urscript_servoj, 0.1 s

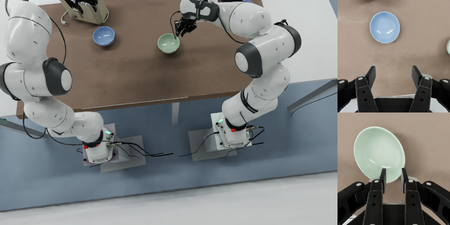R joints 6 2 12 -124 28 128 -2, 506 -149 116, -3 37 -93, 7 -93 -37, 27. L joints -5 -2 -7 -94 -6 92 -7, 534 304 324, -3 -9 -100, -3 -100 9, 66. Camera -277 -12 1137, 29 -2 -96, -11 -99 -1
servoj([0.1008, 0.0382, 0.2167, -2.1591, 0.4880, 2.2374, -0.0408]) # right
rq_move(176) # right
servoj([-0.0926, -0.0382, -0.1228, -1.6485, -0.1067, 1.6008, -0.1175]) # left
rq_move(64) # left

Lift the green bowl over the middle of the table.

servoj([0.0912, 0.0622, 0.2174, -2.2001, 0.4797, 2.3004, -0.0607]) # right
rq_move(63) # right
